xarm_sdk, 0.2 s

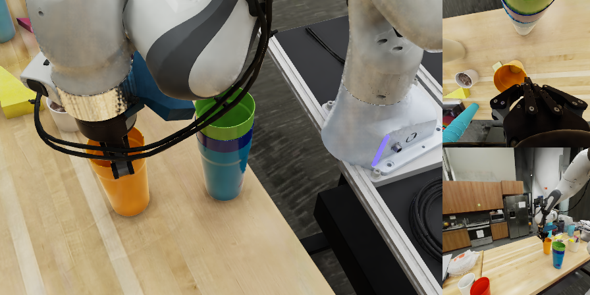R 425 24 146, -2 -8 -100, -1 100 -8, 2. Camera 435 490 732, -21 -60 -77, -94 33 0
arm.set_servo_cartesian([425.3, 24.2, 146.5, -175.3, -1.3, -179.4])
arm.set_gripper_position(21)

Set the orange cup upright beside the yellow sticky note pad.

arm.set_servo_cartesian([421.6, 29.5, 144.6, -175.4, -0.4, -180.1])
arm.set_gripper_position(0)
